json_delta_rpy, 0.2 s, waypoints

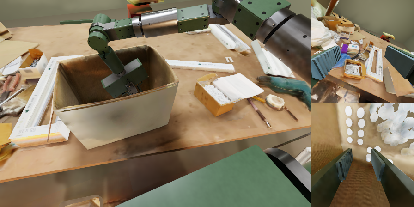R 584 -117 37, 10 -34 -93, -7 93 -35, 36. L 419 472 391, 93 -1 -36, 11 -94 31, 86. Base. Head -21 49. Camera 135 -21 493, 61 -25 -75, -36 -93 1

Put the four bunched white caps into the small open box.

{"right": {"position": {"x": 0.4, "y": 7.5, "z": 1.6}, "rotation": {"roll": 4.3, "pitch": 0.1, "yaw": 1.0}, "grip": 0.43}, "left": {"position": {"x": 0.0, "y": 0.1, "z": -0.1}}, "base": {"forward": 0.0, "left": 0.1, "turn_left": 0.1}, "head": {"pan": 0.1, "tilt": -0.1}}
